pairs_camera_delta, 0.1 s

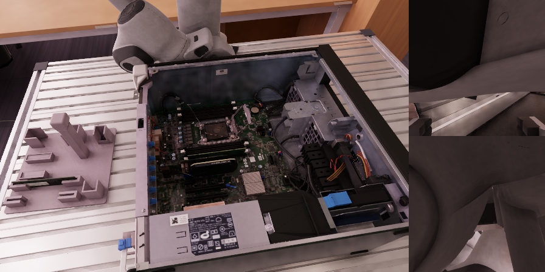R 29 -144 706, 65 41 64, 76 -42 -50, 77. Camera 510, -1 -59 -81

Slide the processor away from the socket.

position x=+10 y=-5 z=+0 rotation rx=+0.4 ry=-2.0 rz=-0.3 grip=+1
